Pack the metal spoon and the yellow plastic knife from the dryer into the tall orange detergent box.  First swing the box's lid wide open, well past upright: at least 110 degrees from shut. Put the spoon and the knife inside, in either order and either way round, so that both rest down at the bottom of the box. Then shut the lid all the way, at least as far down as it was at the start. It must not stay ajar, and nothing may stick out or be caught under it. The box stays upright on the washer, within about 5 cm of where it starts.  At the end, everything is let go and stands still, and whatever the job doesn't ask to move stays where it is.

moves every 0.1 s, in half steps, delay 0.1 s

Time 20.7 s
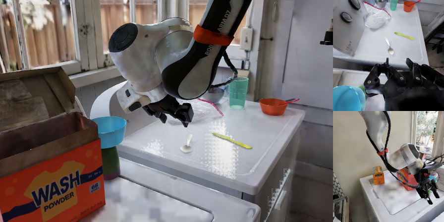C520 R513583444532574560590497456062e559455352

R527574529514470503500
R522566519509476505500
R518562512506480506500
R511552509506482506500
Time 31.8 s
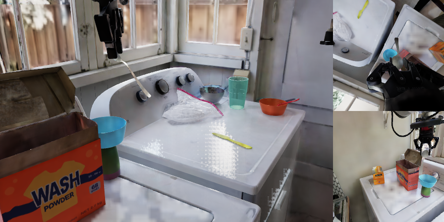C520 R472528419504600507482508402040e565449342

R445472419496546532490
R442478415497544530490
R441482412498542529490
R456490427497530521490
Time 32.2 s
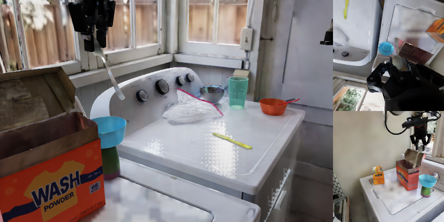C520 R462524410491599509459505409040e568447338

R454496426497524517490
R449502428498520515490
R440504423499520513490
R435508420502520513490
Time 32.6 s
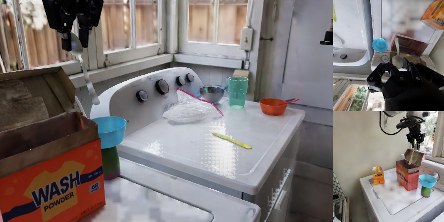C520 R453523401484598511448502414040e568446336

R433512424503520511490
R435516432504518509490
R452518450503512506490
R458518461503510504490
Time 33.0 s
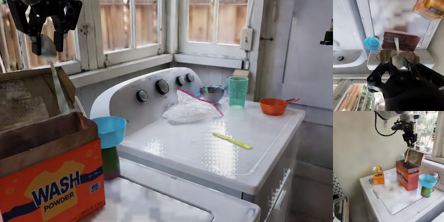C520 R443524390481597515441501419040e566446334

R463514468503510504490
R464512471503510504490
R465508472503508504490
R468506475501506503490
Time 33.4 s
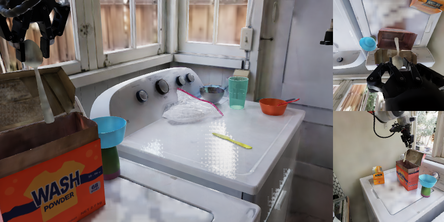C520 R439525386480596518437501423040e564447334

R472506480501506503490
R475506484
R475506484
R476506482501504503490
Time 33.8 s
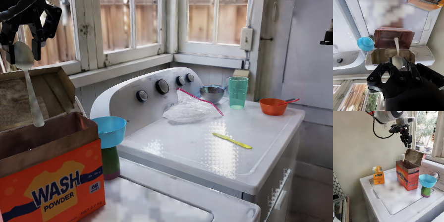C520 R436526384479596519435500424040e563447334

R476506482
R481504485
R488504489
R490502492
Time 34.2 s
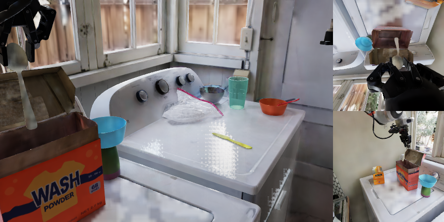C520 R434526383478596519434500425040e562448334

R492502493
R492502493
R492504493
R494504494
R495502497
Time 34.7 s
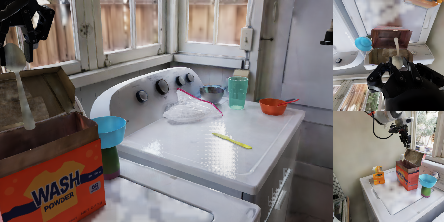C520 R434526382478596519434500425040e561448334

hold
hold
hold
hold
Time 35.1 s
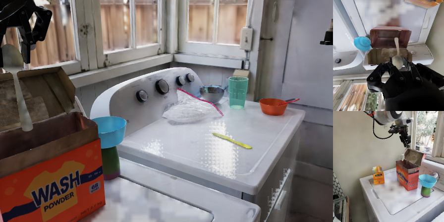C520 R433527382478596519434500425040e561448334

hold
hold
hold
R503530499
R503560499
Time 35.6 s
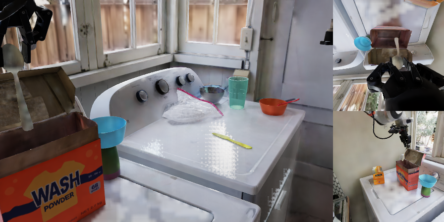C520 R433527382478596519434500425040e560449334

R503560499
R504576500
R505582498
R508582498
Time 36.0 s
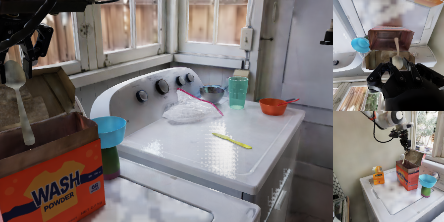C520 R432537382479596519434500425040e558450335

R508588498
R508592498
R508586498
R508590498
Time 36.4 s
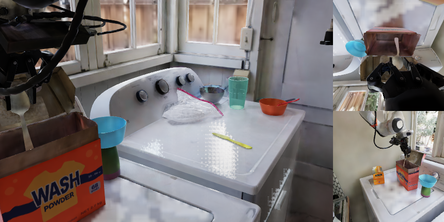C520 R432551382479596519434500425040e555452337

R508590498
R508584498
R508588498
R506584497
